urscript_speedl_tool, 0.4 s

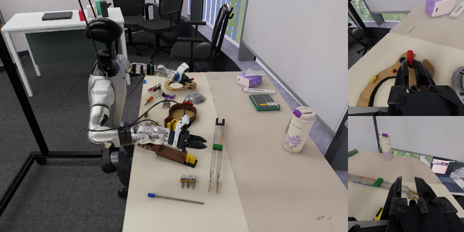R 106 604 662, 98 20 -4, -1 -15 -99, 28. L 91 722 1359, 72 47 52, 52 13 -84, 13. Camera 768, 0 59 81, 100 0 0

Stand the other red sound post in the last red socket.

speedl(in_tool([0.002, -0.106, -0.027, 0.58, -0.05, 0.39]), a=5) # right
rq_move(166) # right
speedl(in_tool([0.065, 0.036, -0.036, -0.21, 0.39, 0.50]), a=5) # left
rq_move(255) # left
